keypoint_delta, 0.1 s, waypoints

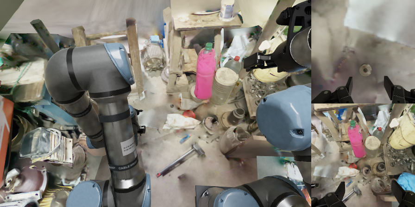R 306 399 344, 4 89 46, 100 -1 -8, 87. L -157 1004 360, 0 100 0, 100 0 9, 63. Camera 1078, -3 87 50, 100 3 0

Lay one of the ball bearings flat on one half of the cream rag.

L497500497505500503496500503
